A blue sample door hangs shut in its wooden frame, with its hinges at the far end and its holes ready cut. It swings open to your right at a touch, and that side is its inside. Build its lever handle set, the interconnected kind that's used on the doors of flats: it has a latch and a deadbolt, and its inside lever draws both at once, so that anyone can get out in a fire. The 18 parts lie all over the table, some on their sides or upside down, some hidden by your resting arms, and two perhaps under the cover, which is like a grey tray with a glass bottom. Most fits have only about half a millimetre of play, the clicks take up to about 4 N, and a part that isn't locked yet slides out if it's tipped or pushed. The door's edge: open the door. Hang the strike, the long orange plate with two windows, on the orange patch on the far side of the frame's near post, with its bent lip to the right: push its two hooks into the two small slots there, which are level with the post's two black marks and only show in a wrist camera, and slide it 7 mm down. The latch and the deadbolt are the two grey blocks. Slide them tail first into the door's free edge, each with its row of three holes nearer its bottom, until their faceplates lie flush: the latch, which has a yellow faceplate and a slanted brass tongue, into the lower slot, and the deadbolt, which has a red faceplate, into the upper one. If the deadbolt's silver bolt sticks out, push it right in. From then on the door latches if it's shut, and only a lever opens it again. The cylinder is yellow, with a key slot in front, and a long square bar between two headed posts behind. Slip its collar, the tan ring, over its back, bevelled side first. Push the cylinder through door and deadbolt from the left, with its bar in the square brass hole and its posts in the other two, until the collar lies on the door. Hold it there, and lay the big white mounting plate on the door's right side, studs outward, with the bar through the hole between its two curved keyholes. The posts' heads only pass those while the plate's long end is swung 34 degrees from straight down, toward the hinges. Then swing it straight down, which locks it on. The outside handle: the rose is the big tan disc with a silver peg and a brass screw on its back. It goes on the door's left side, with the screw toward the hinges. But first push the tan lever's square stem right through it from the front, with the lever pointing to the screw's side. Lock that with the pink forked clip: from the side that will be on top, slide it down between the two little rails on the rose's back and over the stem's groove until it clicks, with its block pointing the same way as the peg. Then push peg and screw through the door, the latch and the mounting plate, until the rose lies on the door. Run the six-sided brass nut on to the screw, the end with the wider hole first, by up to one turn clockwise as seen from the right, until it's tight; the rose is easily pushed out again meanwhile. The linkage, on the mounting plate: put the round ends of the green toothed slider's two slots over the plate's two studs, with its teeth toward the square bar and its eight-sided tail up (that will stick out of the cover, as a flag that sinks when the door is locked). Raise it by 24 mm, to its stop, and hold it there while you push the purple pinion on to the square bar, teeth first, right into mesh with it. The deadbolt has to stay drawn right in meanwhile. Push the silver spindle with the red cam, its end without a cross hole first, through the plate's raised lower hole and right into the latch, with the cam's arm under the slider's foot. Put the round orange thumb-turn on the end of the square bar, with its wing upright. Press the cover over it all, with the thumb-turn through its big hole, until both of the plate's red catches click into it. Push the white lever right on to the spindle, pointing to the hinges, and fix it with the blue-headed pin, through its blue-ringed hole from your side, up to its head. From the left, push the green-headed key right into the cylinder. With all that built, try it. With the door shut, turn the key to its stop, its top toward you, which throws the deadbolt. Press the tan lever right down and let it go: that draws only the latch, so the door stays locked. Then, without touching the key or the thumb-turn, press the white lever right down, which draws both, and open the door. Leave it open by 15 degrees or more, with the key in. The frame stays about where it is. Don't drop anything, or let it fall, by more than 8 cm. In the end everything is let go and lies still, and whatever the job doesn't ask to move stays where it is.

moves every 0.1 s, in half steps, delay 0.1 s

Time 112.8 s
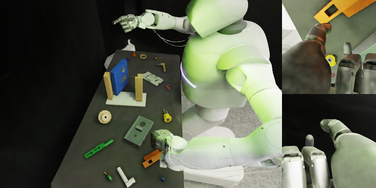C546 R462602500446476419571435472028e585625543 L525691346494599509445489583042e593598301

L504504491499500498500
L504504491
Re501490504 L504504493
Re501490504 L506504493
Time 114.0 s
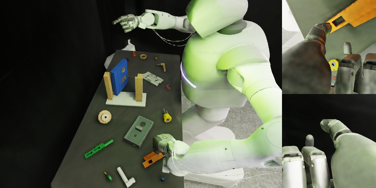C546 R462602500446476419571435472028e585623543 L528693342496600508445492583042e594597300

L503502495
L503502495
L503502497
hold
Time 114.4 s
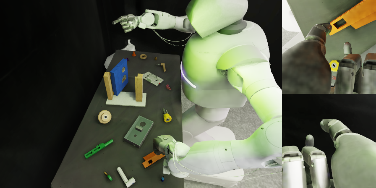C546 R462602500446476419571435472028e585623543 L529694341497600508445492583042e593597300

hold
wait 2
L498512499
L496524499
L498516501
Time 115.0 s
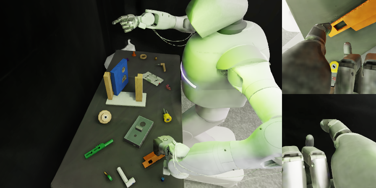C546 R462602500446476419571435472028e585623543 L528696340497600508445492583042e592597301

L498516501
L498524501
L499518502
L498518501500502500500
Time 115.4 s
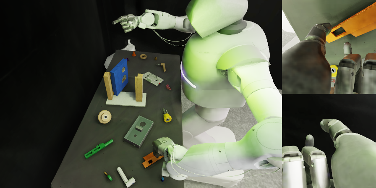C546 R462602500446476419571435472028e585623543 L528700341497600508445492583042e589599301

L496522499
L498518501
L499508502500502500493
L500504500500500500493
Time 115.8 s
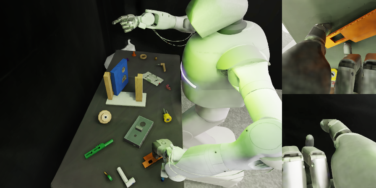C546 R462602500446476419571435472028e585623543 L528703341497600508445491583042e586600301

L500502500500500500492
L500502500
L500502500500500500467
L500502500500500500469
